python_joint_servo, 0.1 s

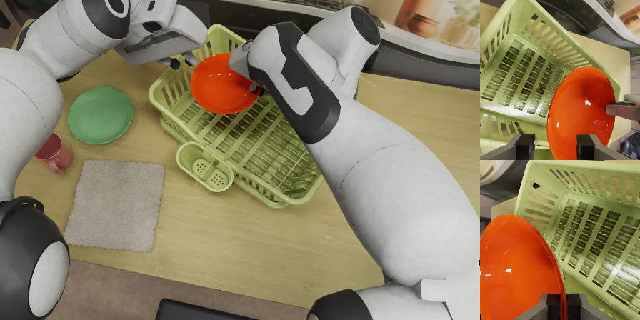R joints -4 17 21 -108 34 128 40, 599 22 286, -1 55 -83, 0 -83 -55, 4. L joints 9 11 -3 -107 -37 110 66, 601 181 333, 0 -57 -82, 0 -82 57, 33. Camera 154 -38 1016, 36 8 -93, 22 -98 0
right.servo_j([-0.076, 0.304, 0.375, -1.886, 0.598, 2.240, 0.694])
right.gripper.move(0.004)
left.servo_j([0.149, 0.195, -0.058, -1.863, -0.638, 1.921, 1.144])
left.gripper.move(0.033)

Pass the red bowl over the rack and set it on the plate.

right.gripper.move(0.000)
left.servo_j([0.140, 0.208, -0.064, -1.899, -0.657, 1.960, 1.161])
left.gripper.move(0.028)
